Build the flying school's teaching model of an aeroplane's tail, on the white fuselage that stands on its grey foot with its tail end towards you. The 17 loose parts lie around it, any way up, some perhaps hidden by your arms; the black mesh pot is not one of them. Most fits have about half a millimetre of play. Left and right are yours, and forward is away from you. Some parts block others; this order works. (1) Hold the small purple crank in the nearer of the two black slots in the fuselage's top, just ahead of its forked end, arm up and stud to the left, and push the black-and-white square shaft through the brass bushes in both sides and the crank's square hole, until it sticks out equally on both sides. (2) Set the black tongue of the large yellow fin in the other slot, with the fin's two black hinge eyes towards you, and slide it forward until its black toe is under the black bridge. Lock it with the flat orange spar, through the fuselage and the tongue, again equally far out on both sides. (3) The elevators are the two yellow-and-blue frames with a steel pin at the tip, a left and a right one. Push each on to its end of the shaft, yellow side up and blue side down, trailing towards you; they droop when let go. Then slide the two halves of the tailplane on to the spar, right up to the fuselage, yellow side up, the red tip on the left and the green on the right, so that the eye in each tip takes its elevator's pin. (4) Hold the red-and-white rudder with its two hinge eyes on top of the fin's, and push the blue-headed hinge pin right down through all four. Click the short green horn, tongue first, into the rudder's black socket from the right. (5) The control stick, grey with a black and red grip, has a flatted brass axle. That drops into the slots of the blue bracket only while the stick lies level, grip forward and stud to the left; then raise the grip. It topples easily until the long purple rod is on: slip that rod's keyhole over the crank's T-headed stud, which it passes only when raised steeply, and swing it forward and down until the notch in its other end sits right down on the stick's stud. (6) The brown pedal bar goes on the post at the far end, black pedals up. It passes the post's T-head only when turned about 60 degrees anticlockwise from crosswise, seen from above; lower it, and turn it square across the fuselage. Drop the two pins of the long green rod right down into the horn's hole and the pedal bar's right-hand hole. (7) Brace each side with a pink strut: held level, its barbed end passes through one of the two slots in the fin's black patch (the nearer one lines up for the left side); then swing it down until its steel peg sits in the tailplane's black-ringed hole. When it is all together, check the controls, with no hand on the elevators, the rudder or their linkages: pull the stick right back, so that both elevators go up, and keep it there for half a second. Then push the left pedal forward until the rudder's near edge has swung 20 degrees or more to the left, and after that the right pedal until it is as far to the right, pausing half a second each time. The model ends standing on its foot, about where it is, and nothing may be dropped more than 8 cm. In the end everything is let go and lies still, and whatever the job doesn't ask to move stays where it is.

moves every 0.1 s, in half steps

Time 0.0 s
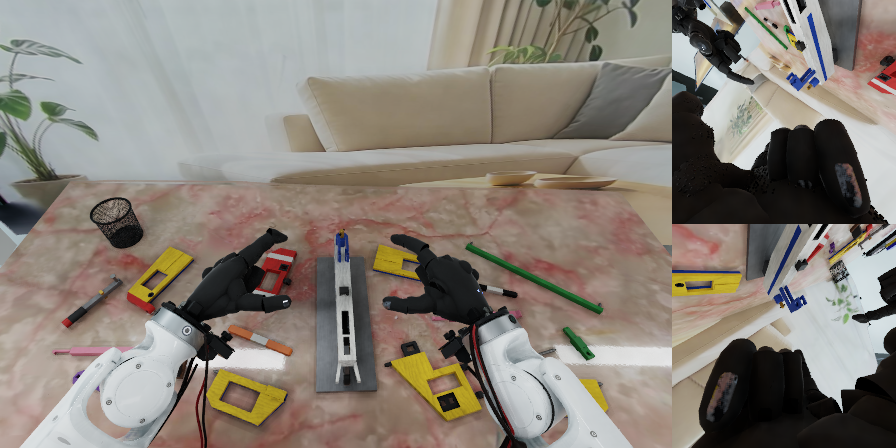C547 R525627336405524521482512402088e580609216 L479624332593534512490492599091e412610220

R541518504494502484491 L489502536492502521488
R581538510489506468491 L478504573487504542488
R603542514488508462488 L457506582496508551486
R600542511486506464491 L447524572502512550490
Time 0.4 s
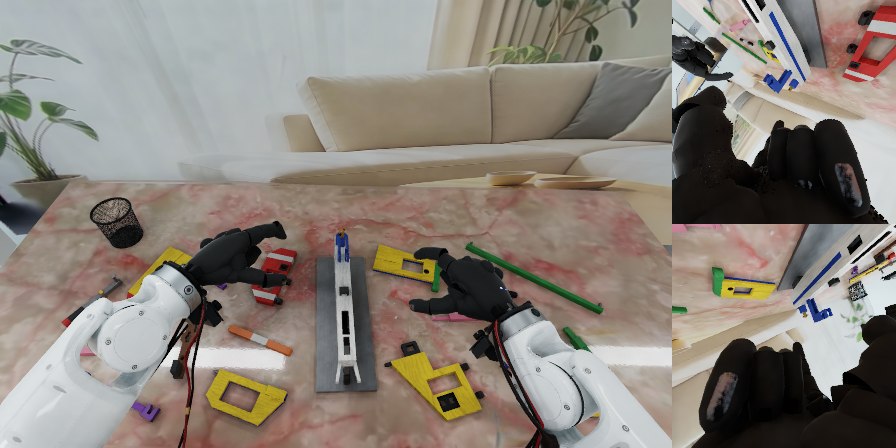C547 R540634338413545521481508402072e587605216 L473627344580560505496496600071e408608231

R602546511486508461488 L433548560503514551486
R603544514486508461492 L432554552506516551490
R602542515488506462488 L425560545506516551485
R603542516488506462491 L424562539506518551489
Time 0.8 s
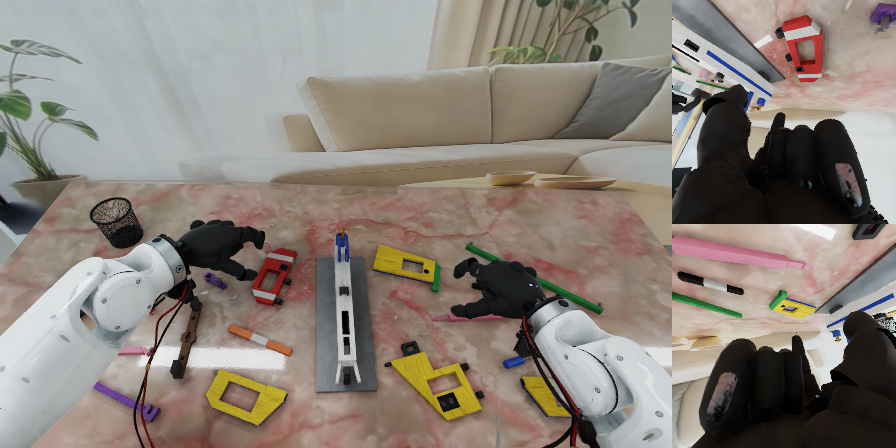C547 R561644340430569518478504402054e594600219 L459639354553585500511493599049e402602244

R603544514485508462488 L417562532507520549487
R600542514485508462492 L414558525507524546491
R597544515488506462489 L406548512504528542500
R597544515488506462491 L402538504504534539500
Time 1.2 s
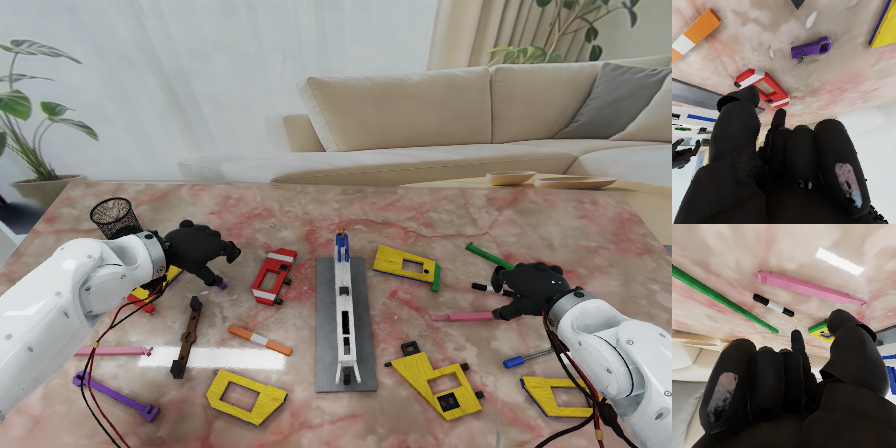C547 R581653343453587513475501403037e599597224 L441650357522597497533495594037e398596251

R559526507491504479500 L397522486503540531500
R519506504496502495500 L398508472503544524500
L434502483502524514500
L475500497
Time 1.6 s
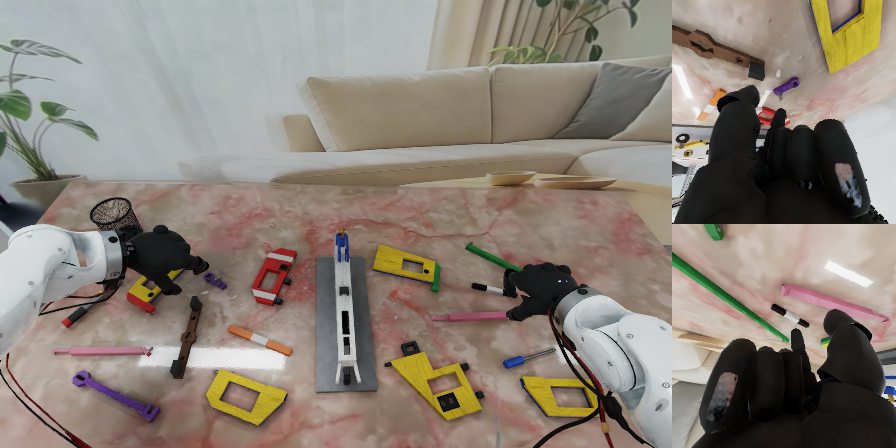C547 R586655343458590512473500404035e600596227 L426652353507600496553500585037e393590255

hold
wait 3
R514512522 L518516515
R531524543 L535532530498502499500
R541526556503500500495 L549538535500504497494
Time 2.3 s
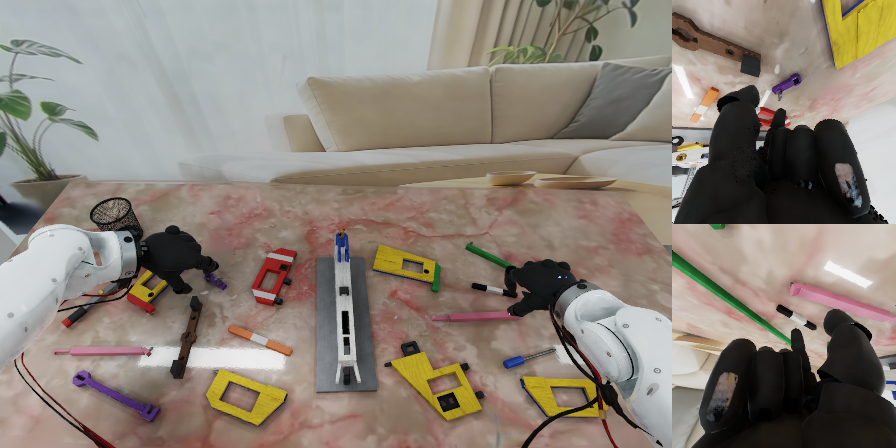C547 R590659348458590511474500403033e599597232 L430656357508600496555500584036e397591259

R541526556503500500495 L545536537500502500494
R536528553 L537538531e539494549
R531530549 L533538526498502499500e538490546
R515532530 L515538513
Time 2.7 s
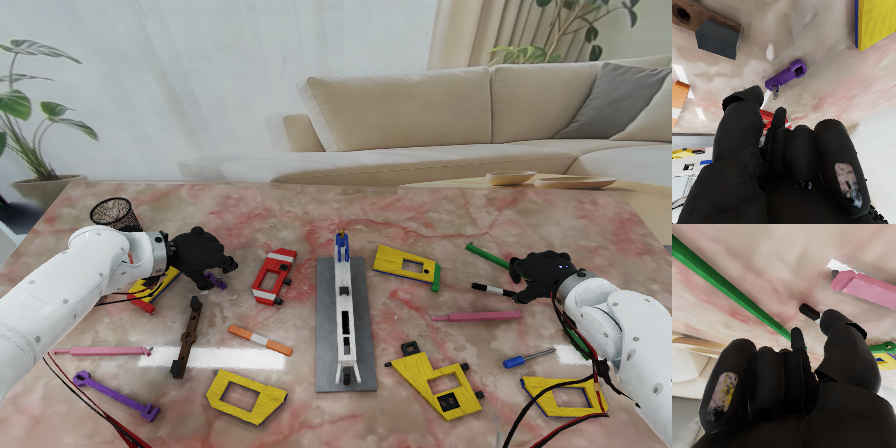C547 R597665358458590512474501403030e595598243 L437664362508600495556499583032e405591268

R503534517 L508536506
R493536507 L502534501
R492532504 L503534500
R494520501500500500489 L500524500500500500490
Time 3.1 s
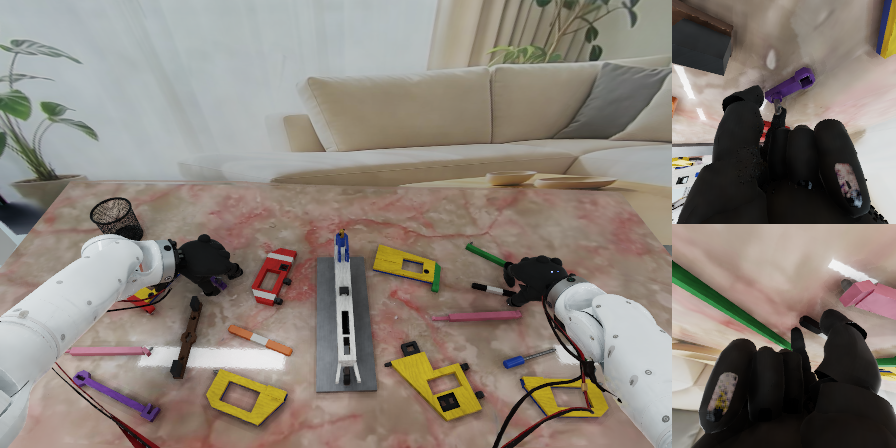C547 R596671360458590512474501404027e592599248 L438670362508600495556500583029e410591271

R497510500500500500489 L500514500500500500490
R500510497500500500488 L499508502500500500488
R500510497500500500492 L502508501500500500492
R499508494498500499488 L500506500500498500486
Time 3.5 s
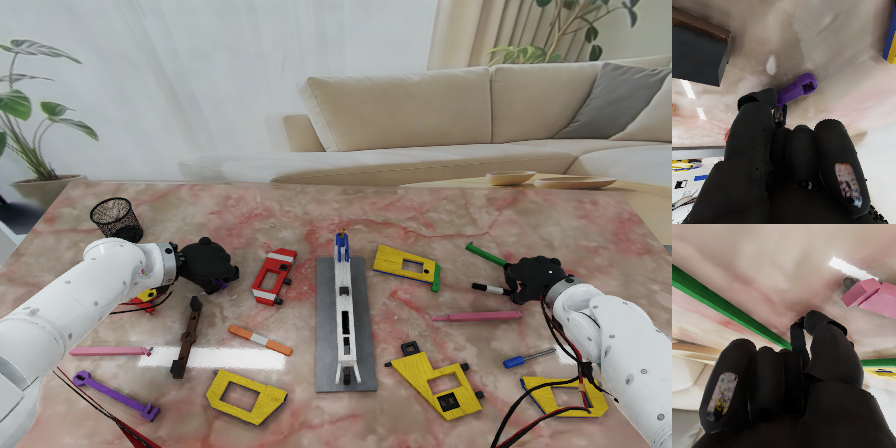C547 R596671360458590513473502404009e591599248 L438672363508600495556499583012e412591273

R499508494498498499491 L500504500499500502489
R499506494498498499495 L500502497499500502491
R501506496497500500495 L500502497500500500492
R501506496497500500495 L500502497500500500492
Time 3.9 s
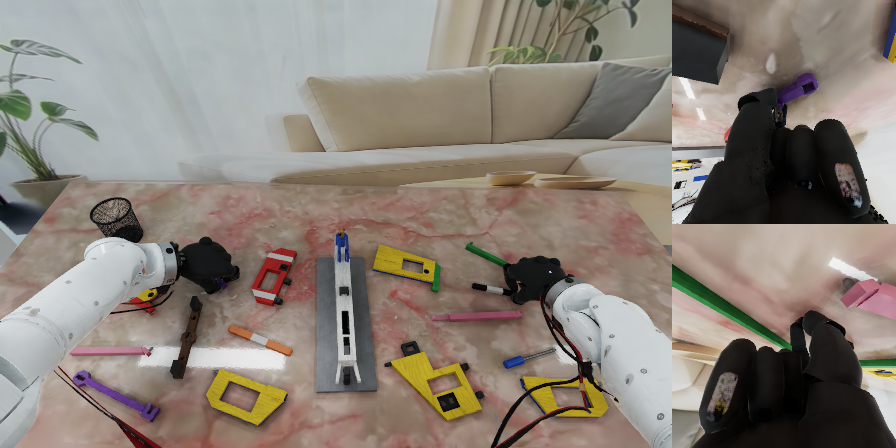C547 R596671360458590513474501403008e591599248 L439672363508600495556499583012e411591272

R501476496 L498474499
R501446496 L498442499
R499450504 L502452501e461490482
R499470512 L504482501e483490496
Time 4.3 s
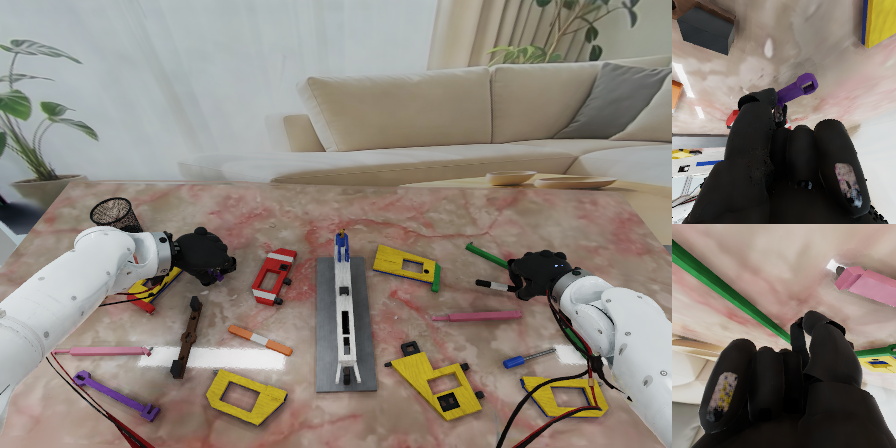C547 R596666359458590511474500403008e594598245 L438665363508600495555500583012e406590269

R498490506
R498490506
R498490506 L500496503
R500490507 L500496503
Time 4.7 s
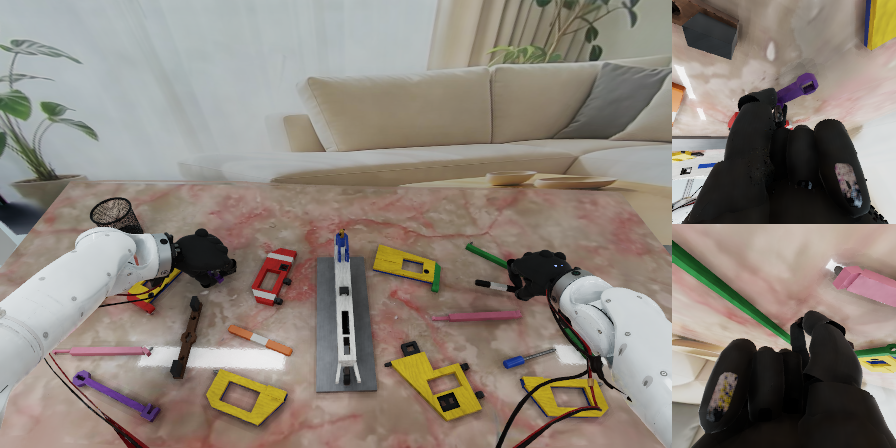C547 R596666359458590511474500403008e594598245 L438665362508600495556500583012e406590269

R501492506 L500496503
R501494506
R500494503
hold
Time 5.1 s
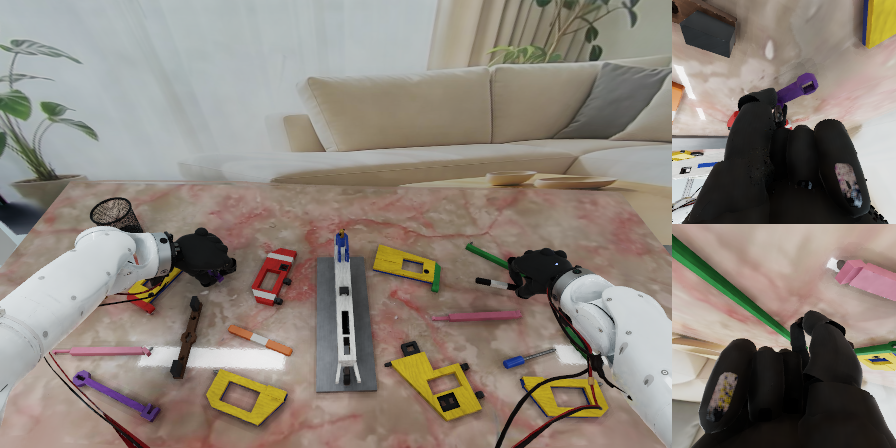C547 R596665360458590512474500403008e594598245 L438665363508600495556500583012e406590269

hold
hold
hold
R465494477500496500495 L533478484495492479492
R429484455500492500495 L565456467489482460492
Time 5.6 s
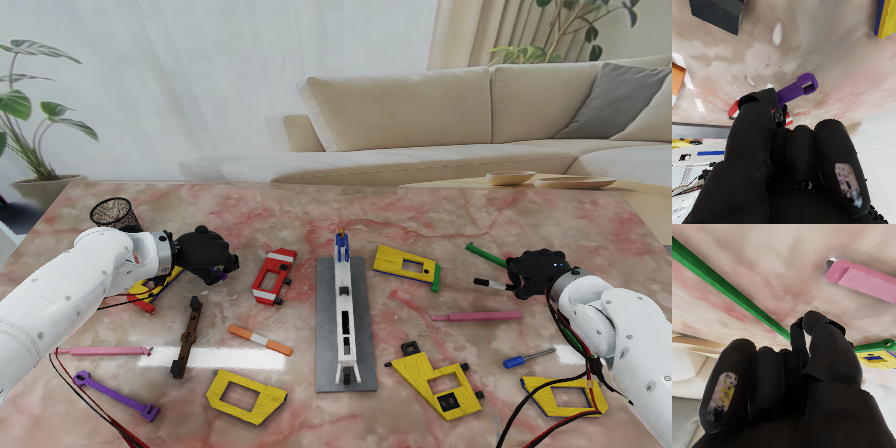C547 R592663357458590512475501403008e595598242 L443661361518598493552496586012e405591267

R408480443500488500495 L578454452487482452492
R408480443500488500495 L580456446488484450492
R408478443500488500495 L579460443487484452492
R408478443500488500495 L579462440486484454492
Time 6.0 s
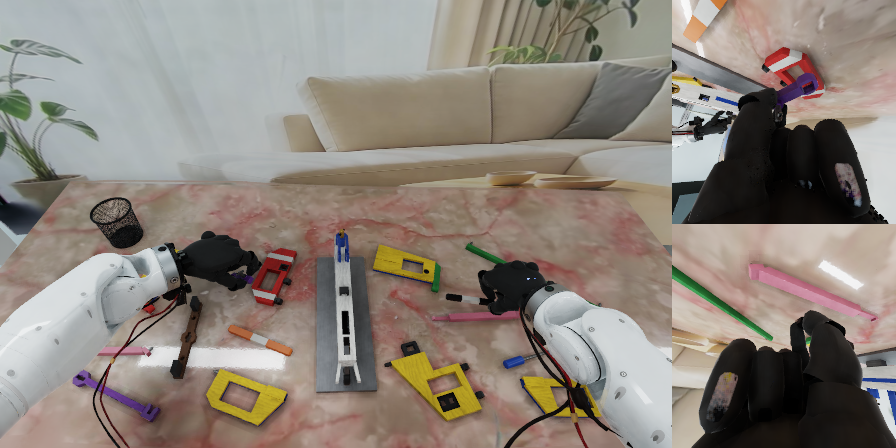C547 R574659346457590508482501402008e596599230 L459651352553584490537488592012e401597255

R410478444500488500495 L578462438483484454492
R410480444500488500495 L578464438482482453492
R408480440500488500495 L578464438481480455492
R408480440499488502495 L581466437478480455492
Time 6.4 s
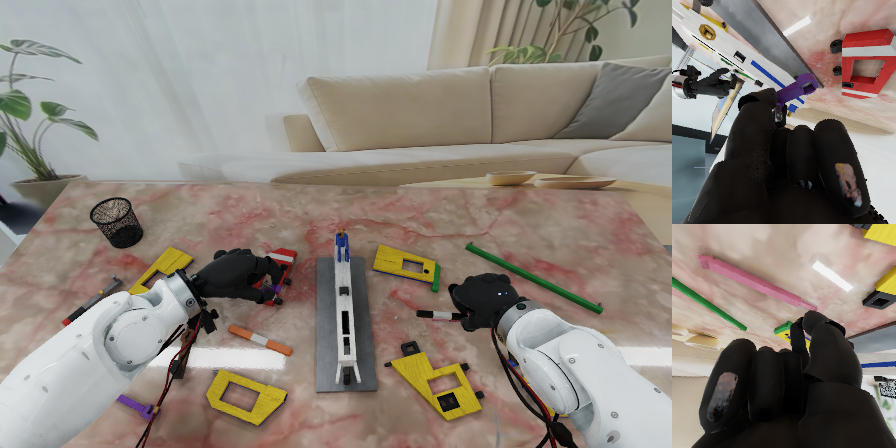C547 R556654335457590506489501401008e597599223 L475642341580560490519491598012e402603242

R407480442499488502495 L584466437477480457492
R407480442500488500495 L583466438476480458492
R405480440500488500495 L585468438474478457492
R405480440499488502495 L587470442475478456492
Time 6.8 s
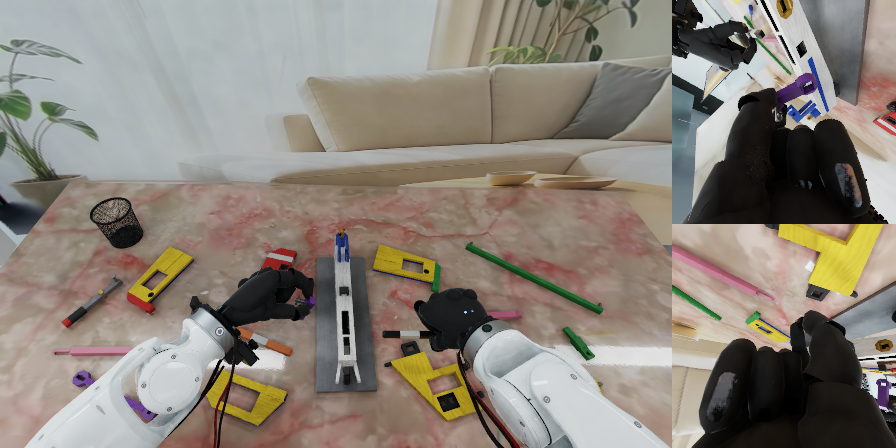C547 R539650324457590502497501400008e596599218 L491635330595531497502505600012e408608230

R439488465499492502495 L589484443478480458492
R478496487 L591494447479480461492
L564522464486488485492
L538542480494498508492
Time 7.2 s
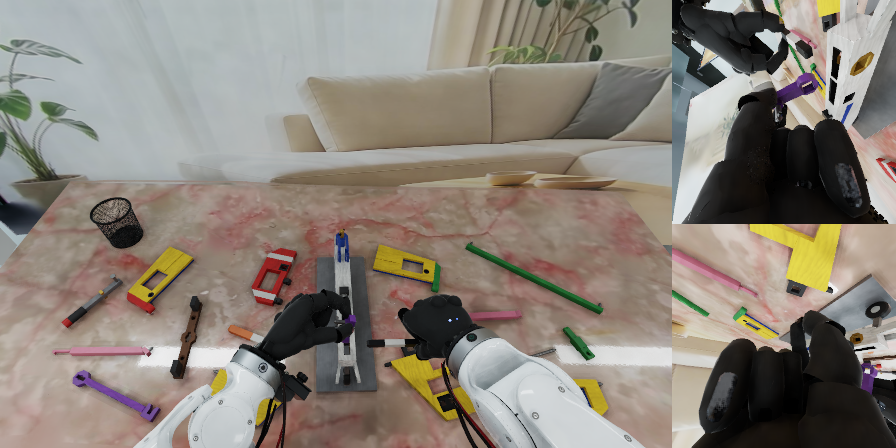C547 R534649321457590501499501400008e595600217 L506635322599515505493516598012e419613221

L511532498498500510492
L506510499
hold
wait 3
R497508500 L500506500501500498492
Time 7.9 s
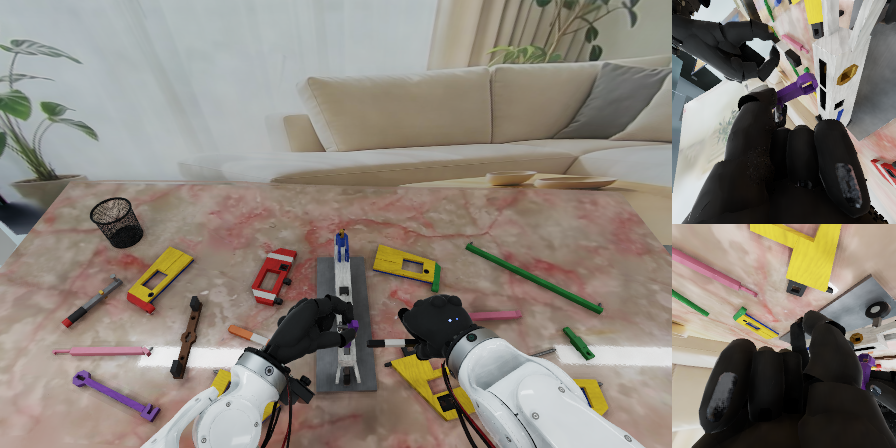C547 R533649321457590501499501400008e595600217 L507638321598517505492516598012e420613222

R494514501500502500495 L499512502503500495492
R493520500 L499512502
R493520500500502503495 L499510502
R494520501 L503504502
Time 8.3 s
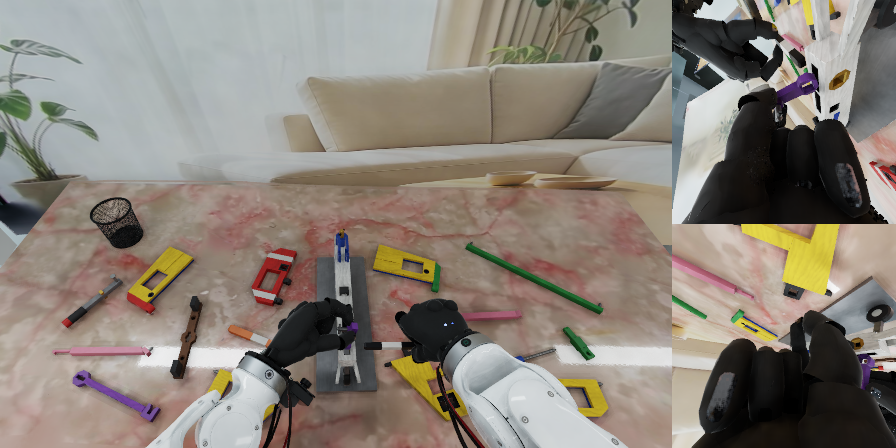C547 R532653321456590502498501400008e593601217 L507640322599515505493515599012e421613222

R494520501 L506502502
R490514500 L507502500
R489508502 L504502501
R492504501 L500502500501502491492
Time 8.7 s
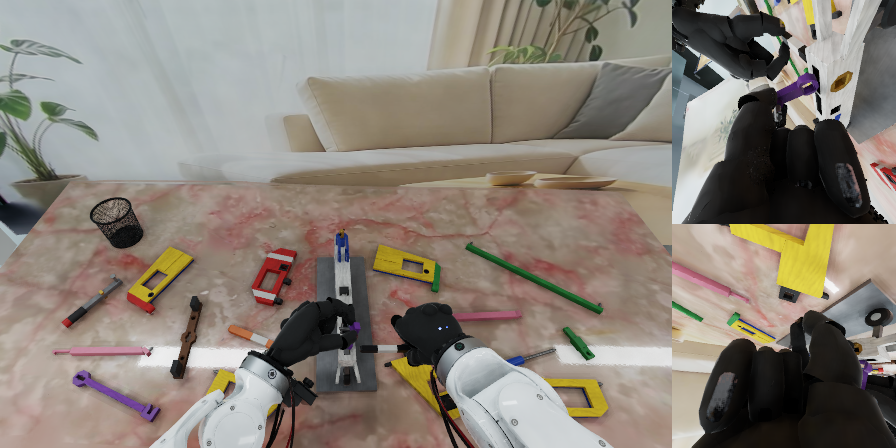C547 R531655321456590502498501400008e592602217 L508640322599514505493515599012e422614222

L494502498500502483492
L489504502499500480492
L487504501501498478492
L487504501501498478492
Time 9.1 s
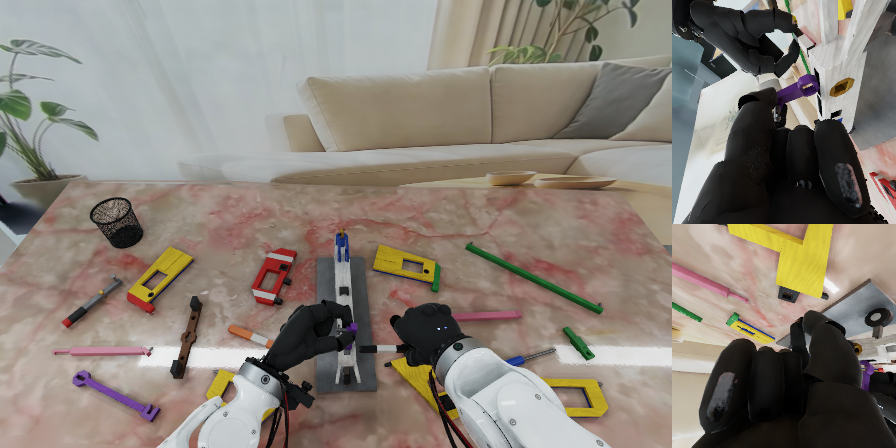C547 R531655321456590502498501400008e591602217 L506640321600499504496515599011e423614223

L487504501501498478492
L490508503499500487492
L495512504
L498506503
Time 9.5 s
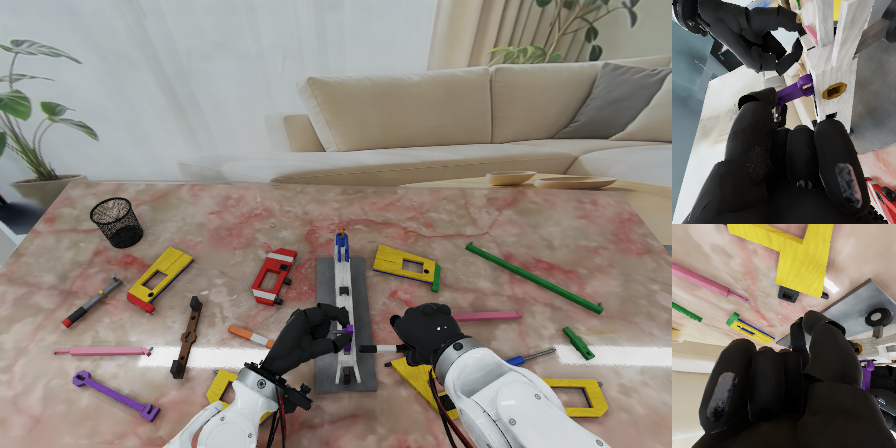C547 R531655321456590502498501400008e591602217 L505641321600491504497516599011e425615224

L498502503
hold
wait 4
R496500499 L497508500500498497492
R492500501 L497514500502500494492
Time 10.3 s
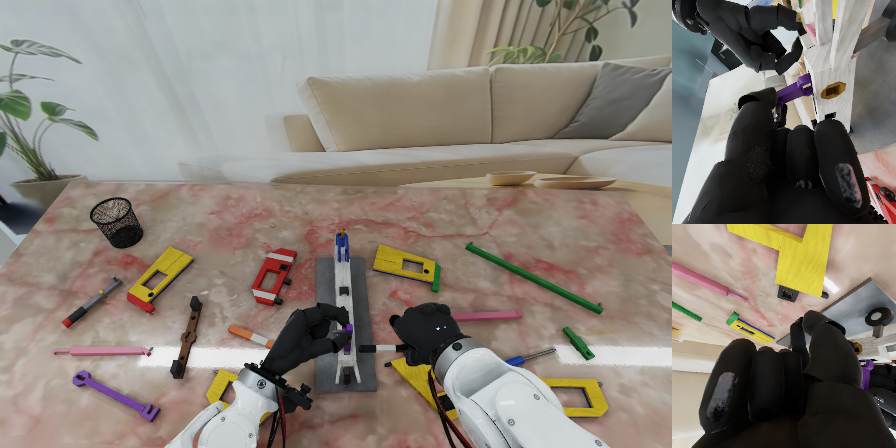C547 R530655321456590502498501400008e591603217 L505641322599489504497515599011e425615224

R490500500 L497518500500500493492
R491500499 L497520500499500494492
R491502499 L500518497500502493492
R491500499 L500518497500502493492
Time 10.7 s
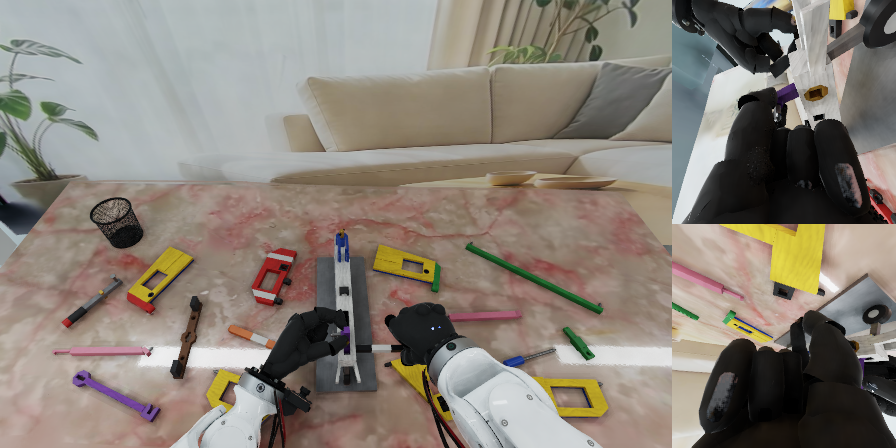C547 R528655321456590502498501400008e590603218 L504645322599484504498515599011e427615226

R493500500490502500495 L501510498
R493500500480502501495 L504504498
R493496503478498499495 L502502497
R493494503478498499495 L502500497
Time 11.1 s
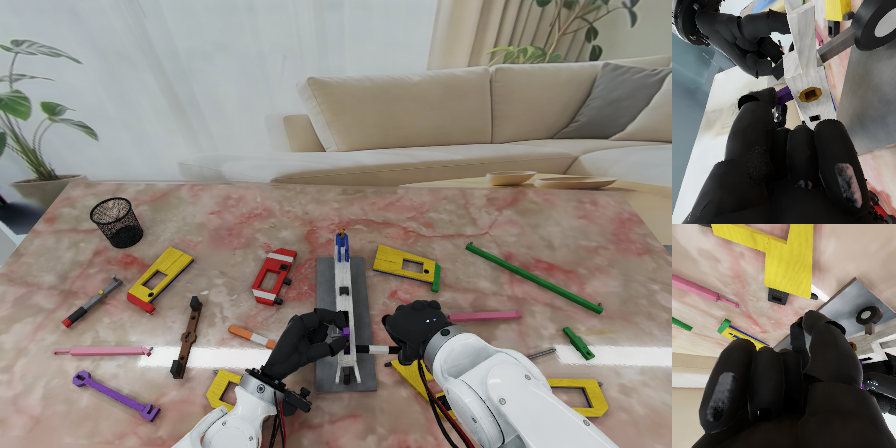C547 R527656320456589490497487401008e589605222 L504646322598483504498515599011e428615227

R492494504487500501495 L502500497
R489496505 L502500497
R490498500 L502500497
R490500498 L502500497
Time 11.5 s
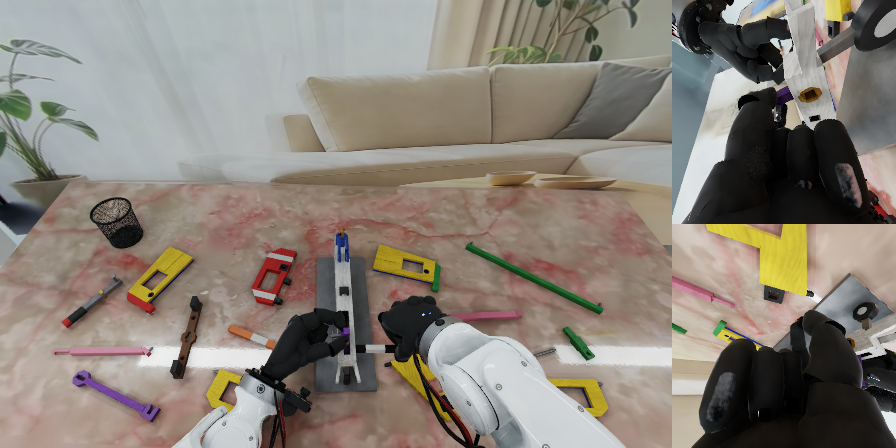C547 R526655321456589487497484401008e587606224 L504646322598483504498515599011e428615227

R488500499 L502500497
R488500499
R488500499
R490500498
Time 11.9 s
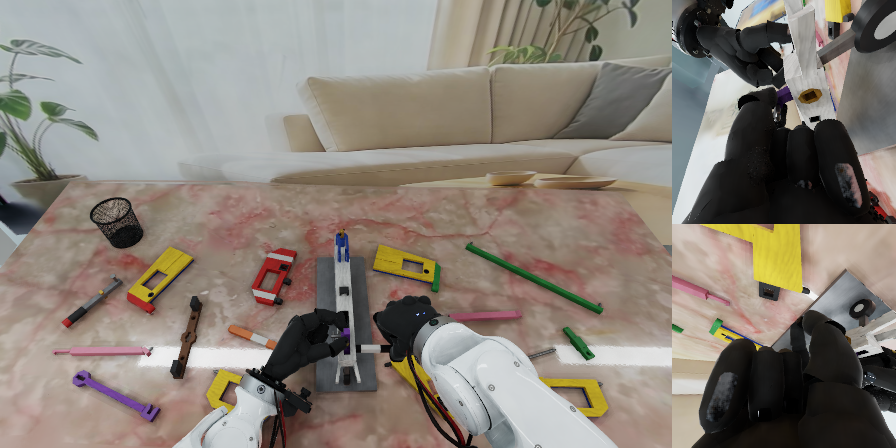C547 R523655321456589487497484401008e586606225 L504646322598483504499515599011e428615227

R494500498
hold
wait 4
R496500499 L500500500500500500514
R494500498 L501502498
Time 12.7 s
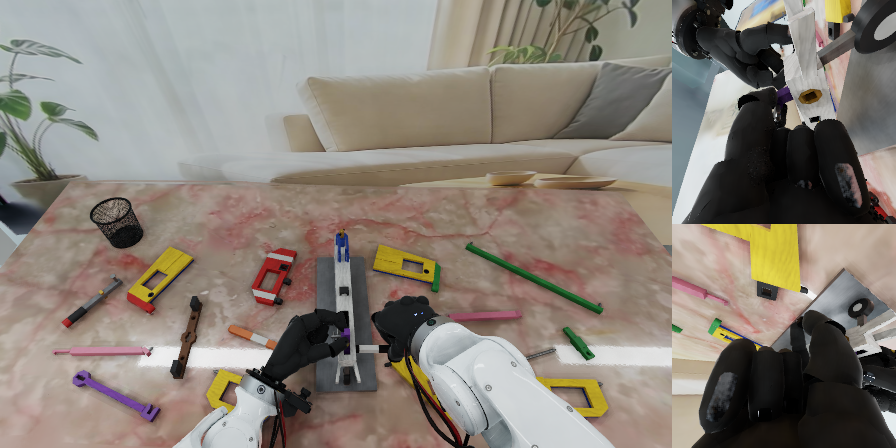C547 R523655321456589487497484401008e586607225 L504646322598483504499515599015e428615227

R491500499 L501504498500500500507
R491500499 L499504502
R492500497 L479506502
R494500498 L457506502
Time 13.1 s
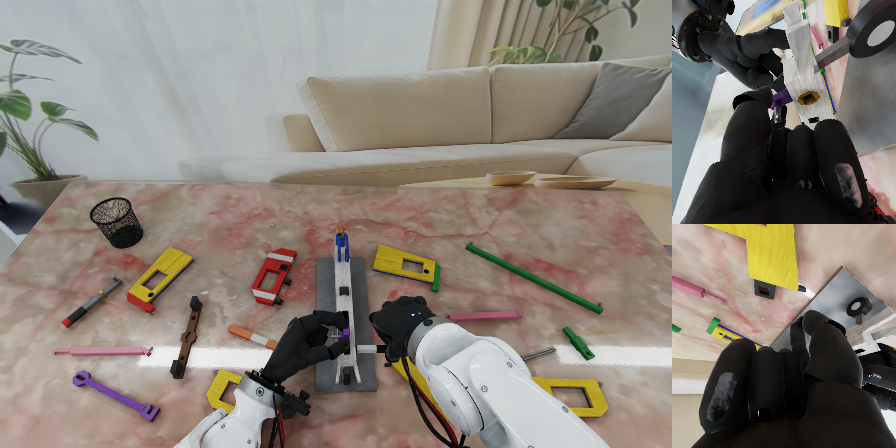C547 R522655321456589487497484401007e585607225 L502646321598482503500515599018e427615227

R496500499 L442512503
R497500498 L442512503
L463510511501500523500
R500500500 L500500500500500500500
